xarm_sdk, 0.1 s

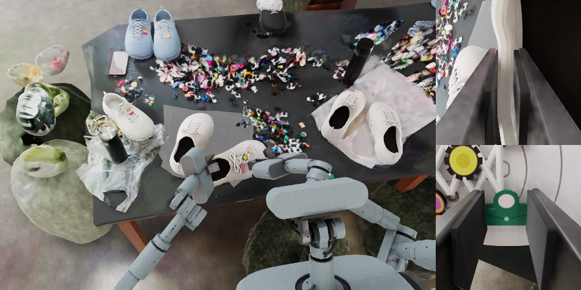R 538 -23 145, 49 43 -76, 33 -90 -29, 26. L 583 125 143, 69 -38 -62, -71 -19 -67, 8. Camera 4 190 1244, 50 -8 -86, -16 -99 0
right.set_servo_cartesian([538.2, -22.6, 145.2, -159.0, -35.3, 7.5])
right.set_gripper_position(254)
left.set_servo_cartesian([582.9, 124.6, 143.0, -132.6, -23.8, -98.6])
left.set_gripper_position(80)

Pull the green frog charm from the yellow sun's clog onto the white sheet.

right.set_servo_cartesian([538.3, -22.3, 145.4, -158.9, -35.2, 7.3])
right.set_gripper_position(0)
left.set_servo_cartesian([583.1, 122.6, 144.5, -132.6, -24.1, -98.5])
left.set_gripper_position(0)
